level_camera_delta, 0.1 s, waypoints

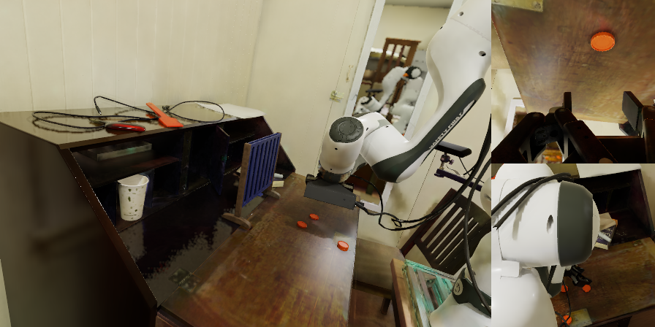R 322 335 779, 25 74 63, -94 4 33, 53. Camera 430, 5 33 94, 99 -16 0

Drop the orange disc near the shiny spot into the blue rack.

R493526520506508507499
